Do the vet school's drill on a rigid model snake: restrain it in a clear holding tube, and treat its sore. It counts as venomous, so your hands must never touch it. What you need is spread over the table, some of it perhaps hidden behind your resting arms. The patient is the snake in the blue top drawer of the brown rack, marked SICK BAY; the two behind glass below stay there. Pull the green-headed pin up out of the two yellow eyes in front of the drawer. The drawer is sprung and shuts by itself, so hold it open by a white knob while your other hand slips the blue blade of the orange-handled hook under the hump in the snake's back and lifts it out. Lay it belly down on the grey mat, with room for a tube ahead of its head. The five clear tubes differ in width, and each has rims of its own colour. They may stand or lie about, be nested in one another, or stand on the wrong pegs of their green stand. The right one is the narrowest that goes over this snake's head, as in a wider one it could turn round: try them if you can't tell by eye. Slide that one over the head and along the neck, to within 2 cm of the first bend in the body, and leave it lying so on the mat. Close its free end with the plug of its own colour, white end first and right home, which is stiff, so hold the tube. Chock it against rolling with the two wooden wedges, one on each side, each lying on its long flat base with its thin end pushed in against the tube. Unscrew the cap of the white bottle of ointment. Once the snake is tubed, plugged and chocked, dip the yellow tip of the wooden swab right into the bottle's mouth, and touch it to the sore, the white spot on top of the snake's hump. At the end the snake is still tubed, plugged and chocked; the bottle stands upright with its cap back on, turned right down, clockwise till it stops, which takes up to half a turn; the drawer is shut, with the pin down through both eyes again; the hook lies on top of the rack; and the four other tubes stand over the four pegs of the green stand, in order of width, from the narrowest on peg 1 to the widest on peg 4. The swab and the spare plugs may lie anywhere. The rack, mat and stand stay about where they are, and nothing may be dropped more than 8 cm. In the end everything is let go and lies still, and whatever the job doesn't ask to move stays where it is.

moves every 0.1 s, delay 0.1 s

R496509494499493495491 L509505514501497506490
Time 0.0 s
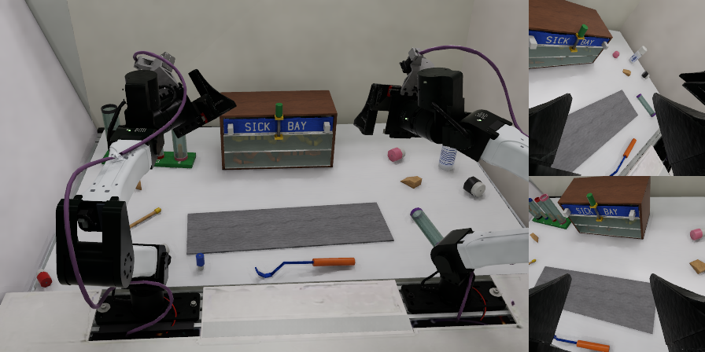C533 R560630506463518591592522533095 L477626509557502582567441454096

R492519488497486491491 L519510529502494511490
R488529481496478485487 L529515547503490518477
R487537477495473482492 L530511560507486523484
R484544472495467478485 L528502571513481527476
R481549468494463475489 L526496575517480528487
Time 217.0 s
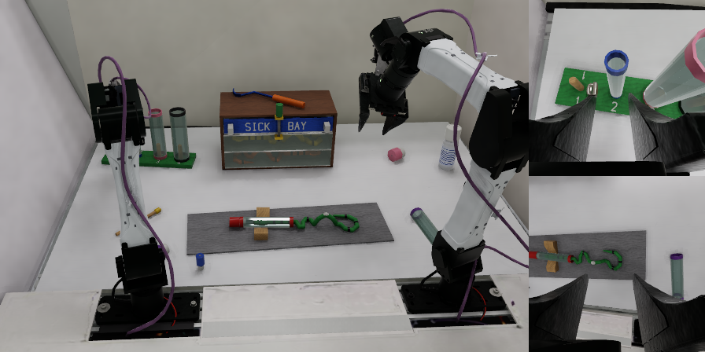C533 R562645522482583553598518504053 L410683581494538592600500506037

L502505514
L504506511
L505506510
L506505509
L506504509
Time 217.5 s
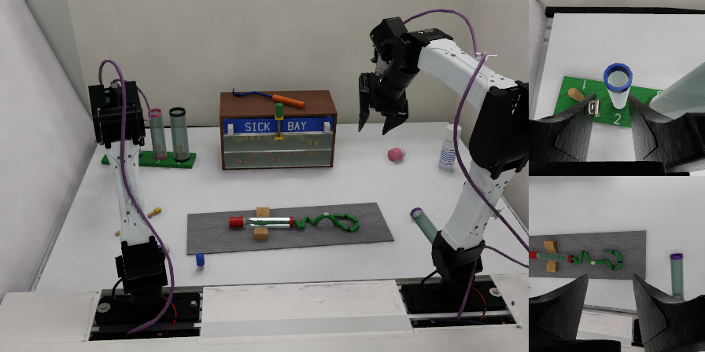C533 R562645522482583553598518504053 L409686585494536593600501507037

L506501506
L506500504
L506499503
L506499503
L506499503
L506499502
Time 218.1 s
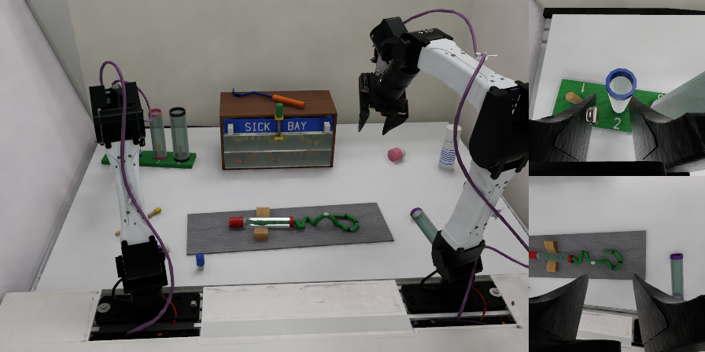C533 R562645522482583553598518504053 L409687587494536593600501506037

L506500502
L504500501
hold
hold
hold
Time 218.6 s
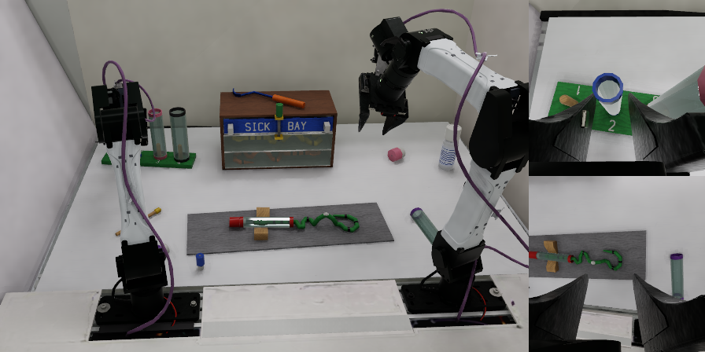C533 R562645522482583553598518504053 L411686588494535593600501506037

hold
hold
L499501499499500499463
L499501499499500499463
L500501499499500499477
L500501500499500499482
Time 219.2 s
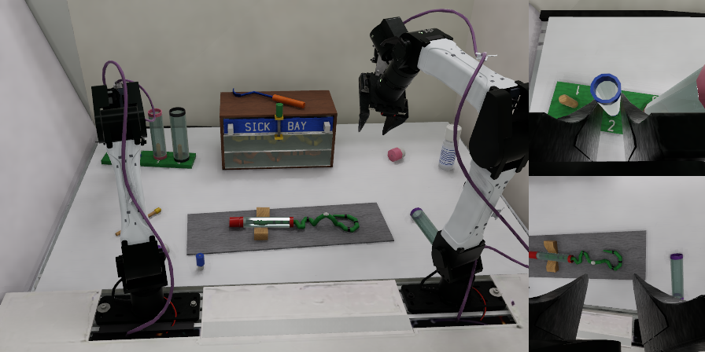C533 R562645522482583553598518504053 L411686588494535593600501506018

L500501500499500500482
L500501500499500500482
hold
hold
hold
hold
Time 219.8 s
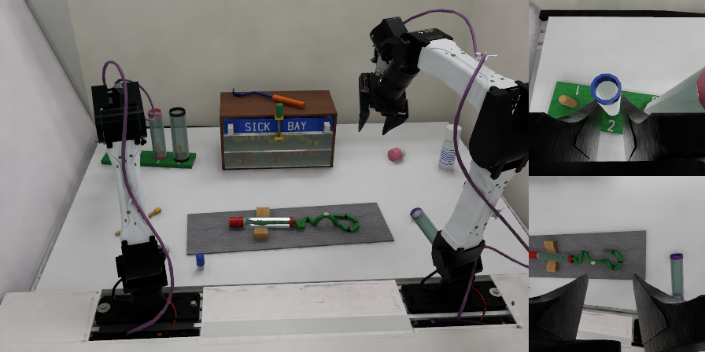C533 R562645522482583553598518504053 L411686588494536593600501506019

L500496499501500500490
L500490499
L500485498502500501490
L501481498
L501476498503500501490
L501471498504500501490
L501466497505500501490
L501462497505500502490
L501457497507500502490
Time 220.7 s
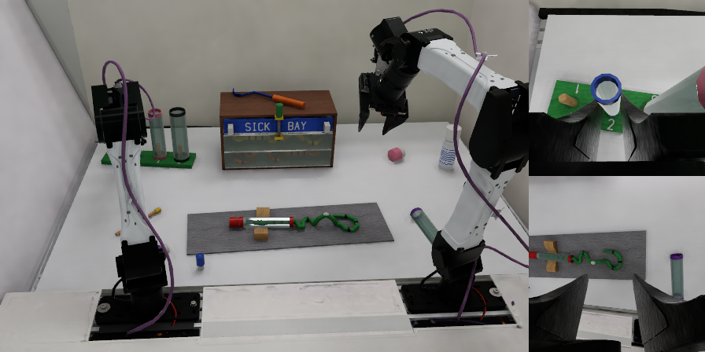C533 R562645522482583553598518504053 L411686587494537593600500506019

L501454497507500502490
L501451498507500502490
L501451498506500502490
L500449496506500502490
L500448494506500502490
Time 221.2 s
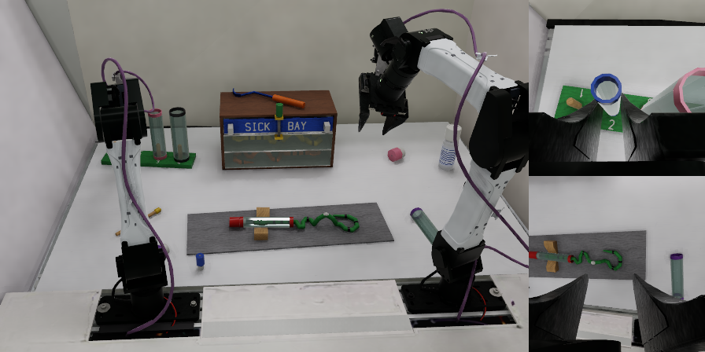C533 R562645522482583553598518504053 L411680587494535594600501506019

L498450486505499501490
L495453480504498501490
L485461475502493501490
L475471471500489500490
L470485470497487499490
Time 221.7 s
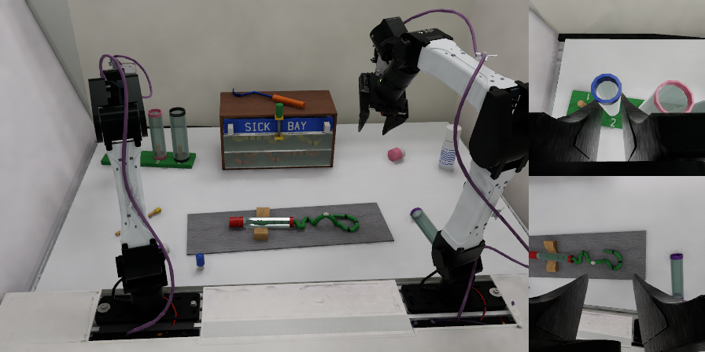C533 R562645522482583553598518504053 L410667584492532594600502508019

L470496470495486498490
L477499475496488498490
L485498478497491498490
L492493483499494499490
L495489486501496500490
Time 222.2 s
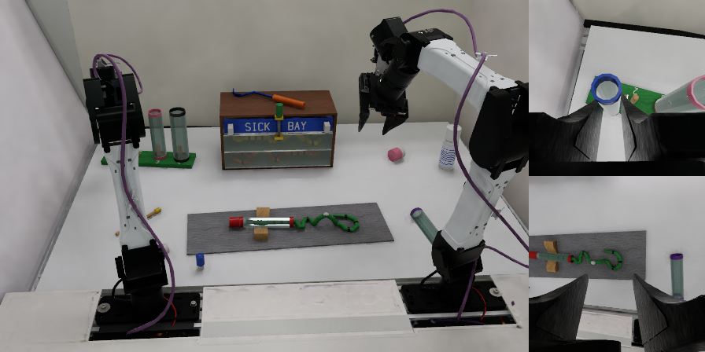C533 R562645522482583553598518504053 L402667579481537591598501521019

L496488488
L497488489
L497488489
L497487490
L497487492
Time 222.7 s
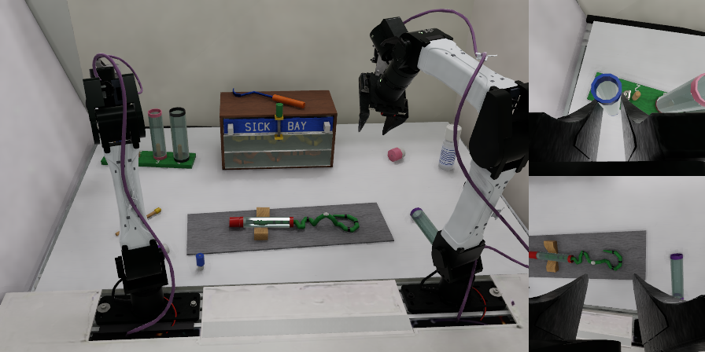C533 R562645522482583553598518504053 L401667577479538590597501522019

L497489496
L499496498
L500503500
L500505501
L500503502
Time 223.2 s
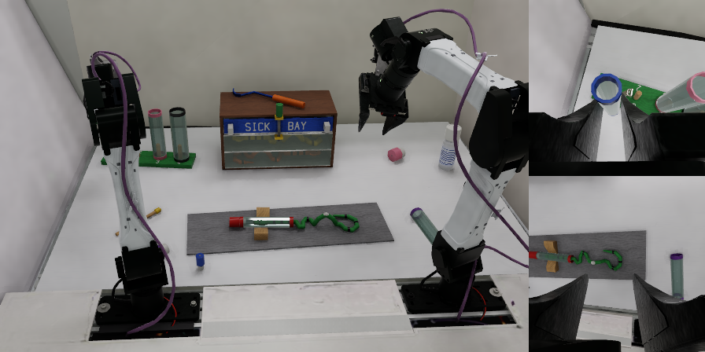C533 R562645522482583553598518504053 L400664575478536591597501524019

L500502502
L500502502
L500502502
L500502502
L500502502
L500502501
L500503501
L500503501
L500503501
L500503501
L500503501
L500503501
L500503501
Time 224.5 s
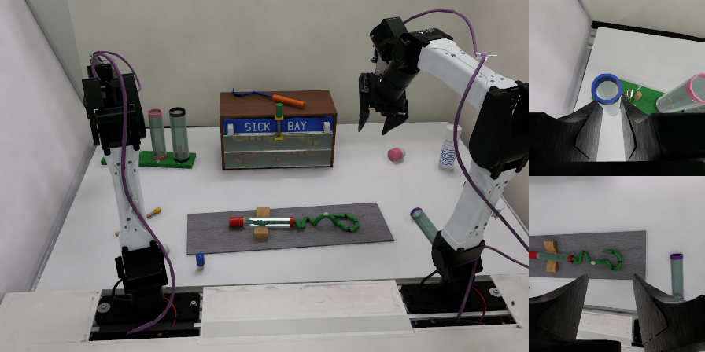C533 R562645522482583553598518504053 L400664575477535591597501524019

hold
hold
hold
hold
L497496511
L494494521
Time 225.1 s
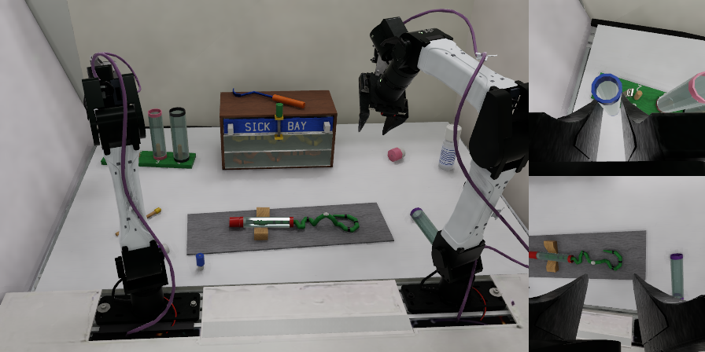C533 R562645522482583553598518504053 L400665575478536591597501524019

L493495528
L494498528
L497507522
L498513519
L500517512
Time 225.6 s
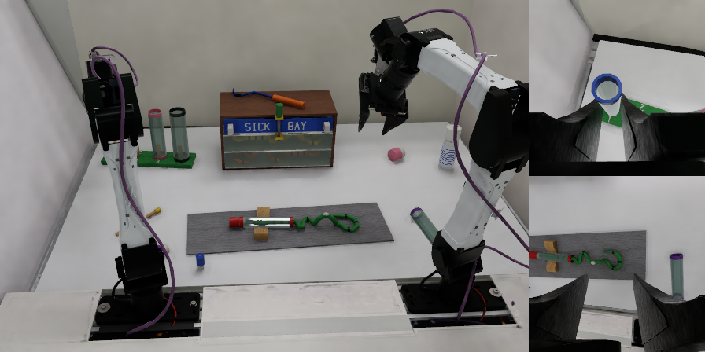C533 R562645522482583553598518504053 L396664586477534591597501524019

L501517508
L502513505
L502509504
L502504504
L503501503
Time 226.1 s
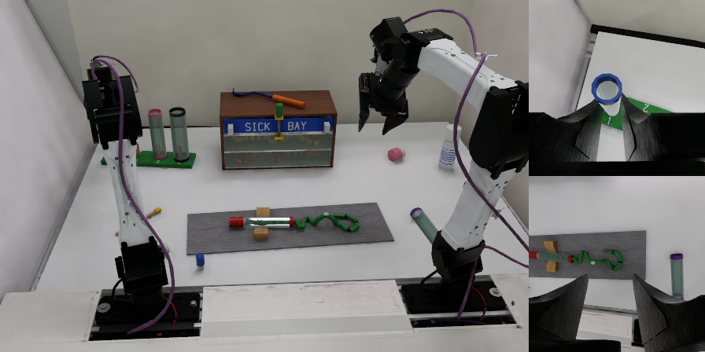C533 R562645522482583553598518504053 L396672587477537590597501524019

L503500502
L503501501
L504502501
L504502500
L504503500
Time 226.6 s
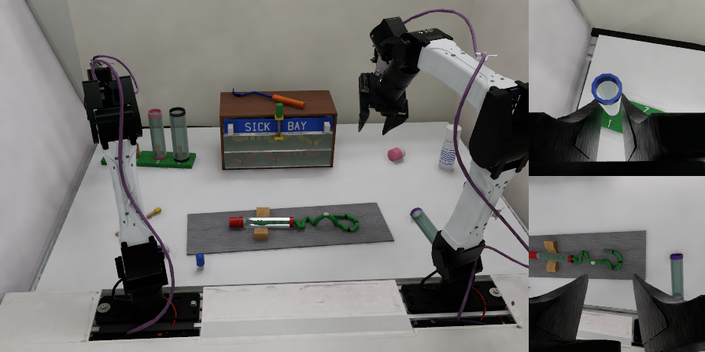C533 R562645522482583553598518504053 L395671588477535591597501524019

L504503500
L504503500
L502503499
L501502499
L500502499
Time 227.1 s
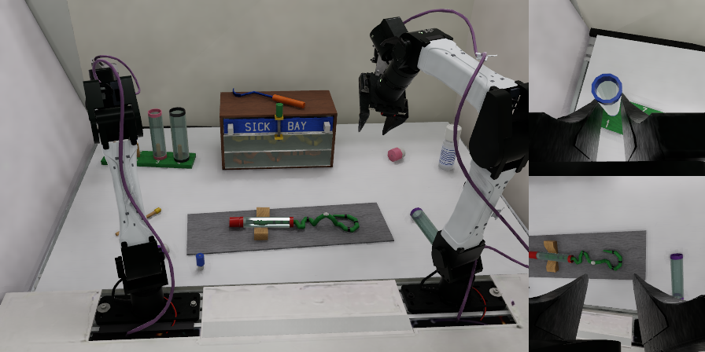C533 R562645522482583553598518504053 L396671588477535591597501524019

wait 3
L499501500
L498503500
L498505500499500500490
L497507500
L498508500
L498508500
L498507500499501500490
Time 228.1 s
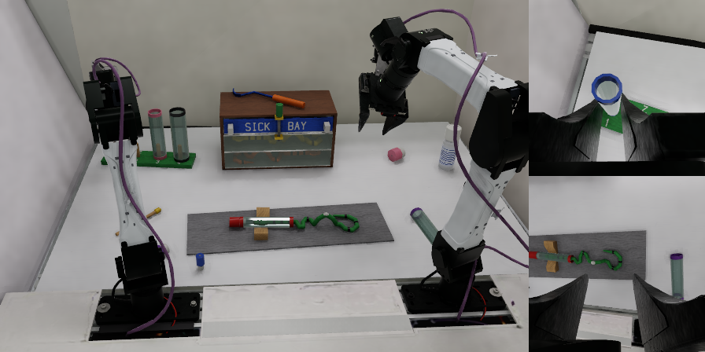C533 R562645522482583553598518504053 L396673588477537590597501524019

L498507501
L498507501
L499507501499500500490
L499506501
L499508501
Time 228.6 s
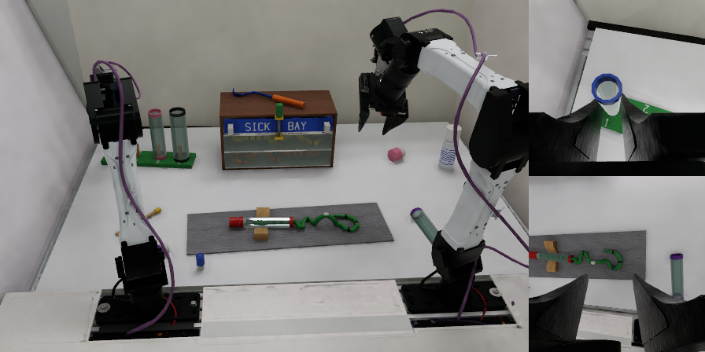C533 R562645522482583553598518504053 L396676588477537590597501524019

L498507500
L498507500
L499507499
L499507499
L499507499
L499507498
L500507499
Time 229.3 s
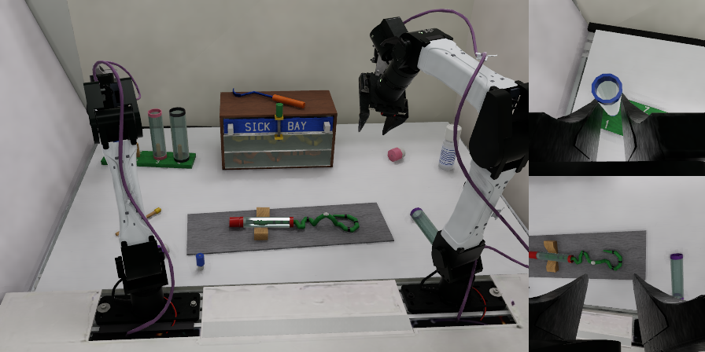C533 R562645522482583553598518504053 L396676589477536590597501524019

L500507499
L500507499
L500507498497500500490
L500507498497501500490
L501507498497501499490
L500500500500500500490
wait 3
L500496499
L500492499501500500490
L500488499
L500485499502500501490
L500485499
L500485499
L501485499
L501485499
L500485499
L500486499
L500486499
L501486499
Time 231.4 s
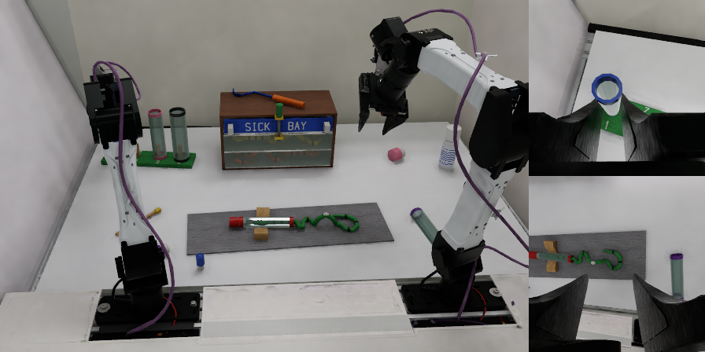C533 R562645522482583553598518504053 L396676589477536590597501524019

L500487499
L500487501503500501490
L499487502504500501490
L499488503504500501490
L499490503504500501490
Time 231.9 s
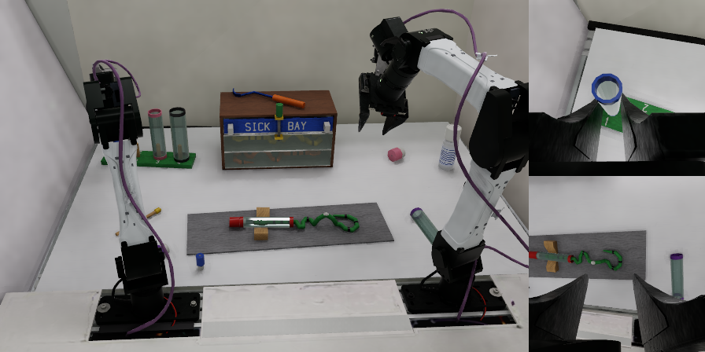C533 R562645522482583553598518504053 L396674588477537590597501524019

L499492503503500501490
L499494503503500501490
L499495503
L499496502
L499498501
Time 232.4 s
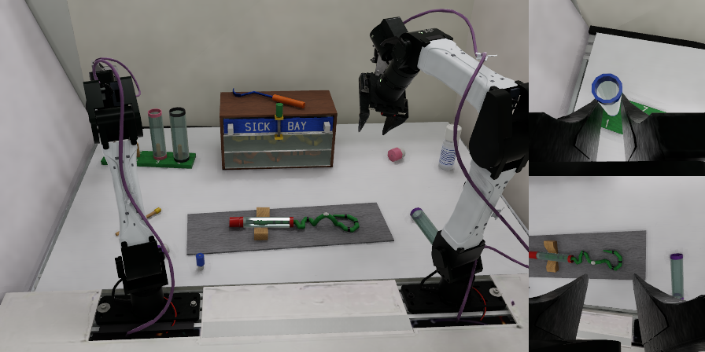C533 R562645522482583553598518504053 L396673588477536591597501524019

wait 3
L500503499
L500503499
L500503499
L500503499
L498502498
L496503496
L496502496
L496502497
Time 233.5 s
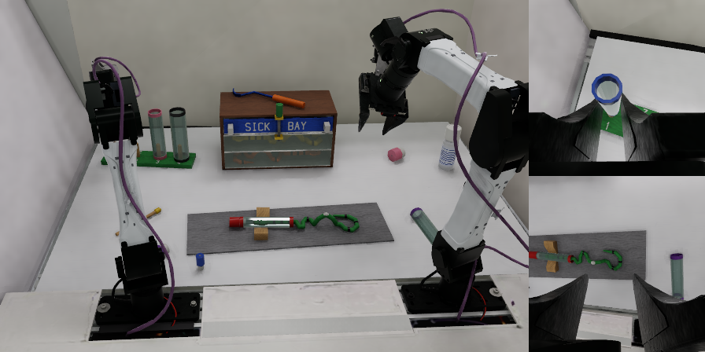C533 R562645522482583553598518504053 L396672589477534591597501524019

L496500498
L497499498
L497499498
L497499498
L498499499
hold
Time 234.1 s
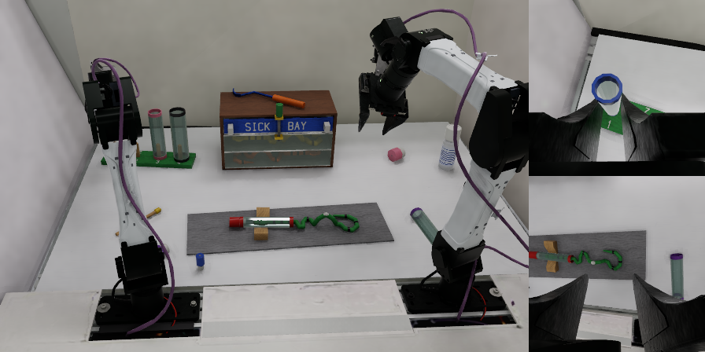C533 R562645522482583553598518504053 L395672588476534591597501525019

hold
hold
hold
hold
hold
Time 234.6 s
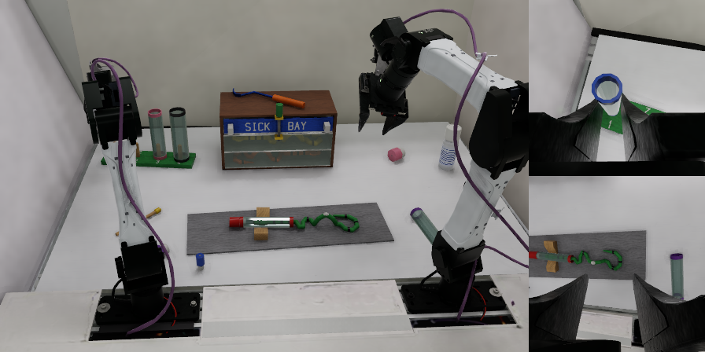C533 R562645522482583553598518504053 L395672588477534591597501524019

hold
L501502500
L501504501
L501506501
L500508501499500500490
L501510502
L501512502
L500514502498500500490
L500516502
L500519502497500499490
L500521502497500499490
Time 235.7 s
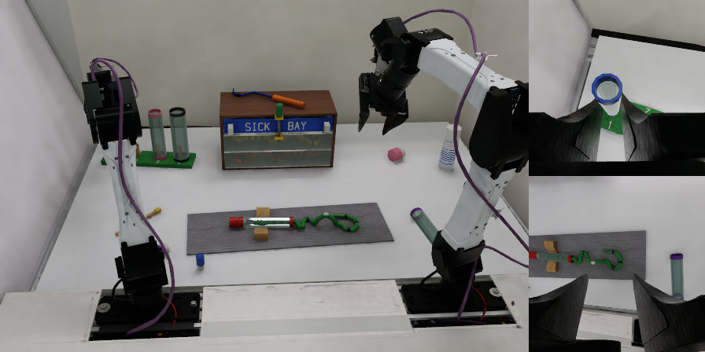C533 R562645522482583553598518504053 L395672588477534591597501524019

L500521502497500499490
L501522502496500499490
L501521502497500499490
L500521502496500499490
L501521502496500499490
L500521502496500499490
L500521502496500499490
L501519502497500499490
L500512502
L501502501
L500496501
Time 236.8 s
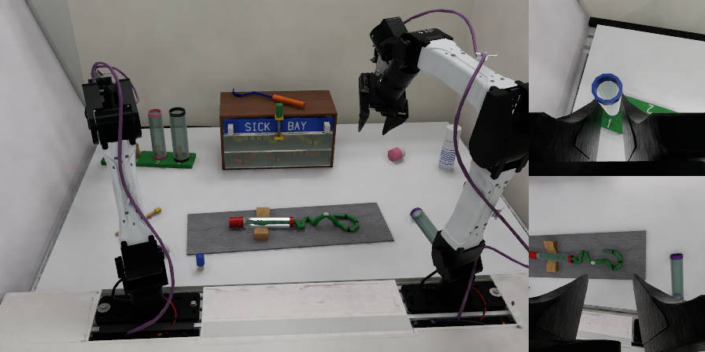C533 R562645522482583553598518504053 L395678588477537590597501524019

L500495501
L500495501
L500495501
L500495501
L499495501
L499495501
L499495501
L499496501
L500496501
L499496501
L499496501
L499496500
L500496501
L500496501
L500504500
L499513498
L499519498
L500525498499501500490
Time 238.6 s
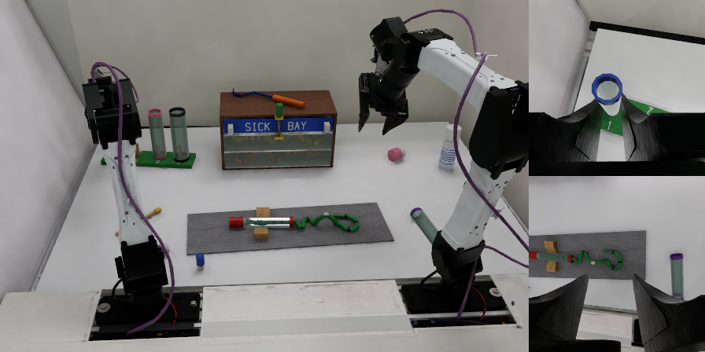C533 R562645522482583553598518504053 L395677589477535591597501524019

L501530498
L501535499497501499490
L501535497496501499490
L502534495495501499490
L502531494495500499490
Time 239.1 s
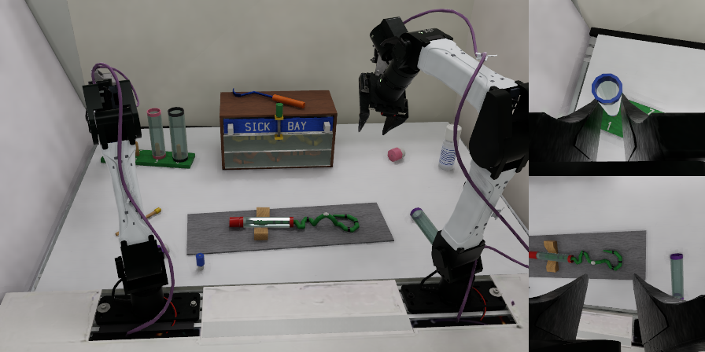C533 R562645522482583553598518504053 L394678591477532592597501524019

L502528493495500499490
L502528493495500499490
L502528493495500499490
L502527494495500498490
L502521495495500498490
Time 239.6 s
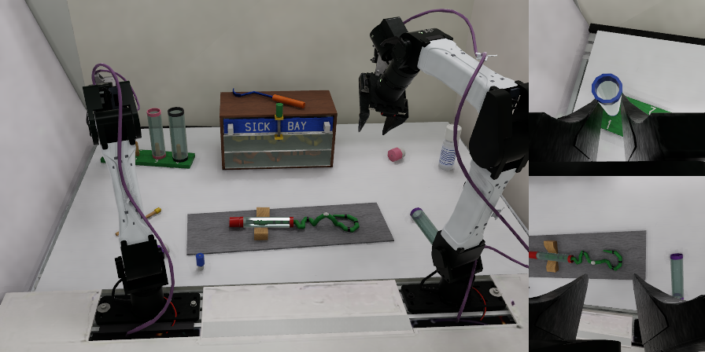C533 R562645522482583553598518504053 L394681590477533592597502524019

L501512497496500499490
L501505498
L501502498
L501502498
L501502498
L501502498
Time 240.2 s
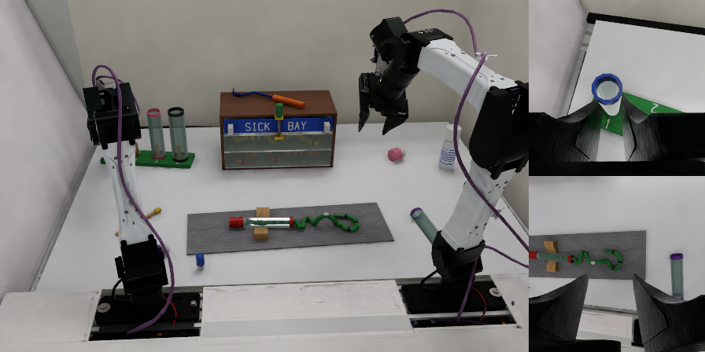C533 R562645522482583553598518504053 L394685589477535591597502524019

hold
hold
hold
hold
L500497500
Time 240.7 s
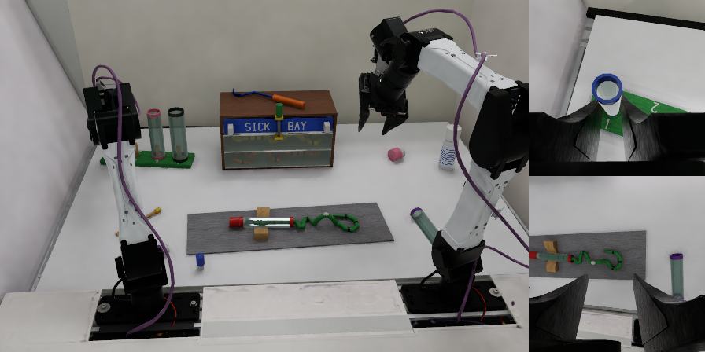C533 R562645522482583553598518504053 L394686589477537590597502524019

L500497501
L500496501
L500497501
L500497501
L500497501
L500497501
R510512495495498498500 L500497501501500500523
R521524491490497496500 L500497501501501500523
R534540484484494493510 L500497501501501500521
R543551478479491490510 L500496501
R546556473476488489512 L503485492
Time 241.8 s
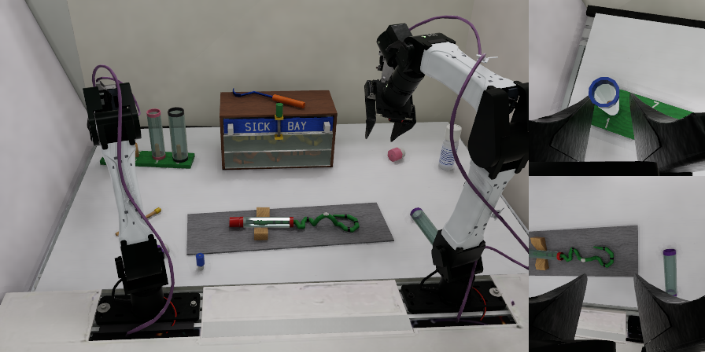C533 R568652521485587547599515502059 L394686588477538590597502524040

R547558471475486489505 L506474482
R546559472474485489500 L508463472
R544557471474485490500 L508451468
R538548474477486492500 L504456479504500501500
R533541476480487493500 L500472488503500501500
